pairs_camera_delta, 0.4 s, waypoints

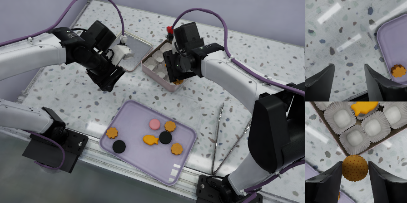R 88 -97 727, -18 -11 98, 95 -26 14, 44. L -166 -67 725, 26 21 94, 61 72 -33, 54. Camera 718, 0 -45 -89

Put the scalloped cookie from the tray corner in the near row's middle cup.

R: position x=+30 y=-98 z=+49 rotation rx=-1.6 ry=+6.4 rz=+11.1 grip=-44 | L: position x=+0 y=+116 z=-36 rotation rx=-2.1 ry=+17.3 rz=+36.0 grip=+1
